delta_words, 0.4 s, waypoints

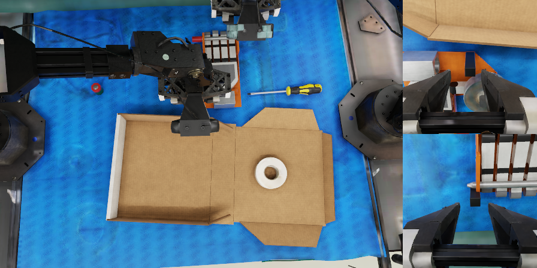R 99 703 429, 0 100 1, -100 0 -3, 34. L -13 706 235, 1 100 0, -100 1 -4, 34. Camera 771, 0 98 21, 100 0 0

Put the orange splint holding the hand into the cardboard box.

R down 26 near 2 tipaway 0 close 1 L left 3 down 24 near 1 cw 1 tipleft 1 open 1
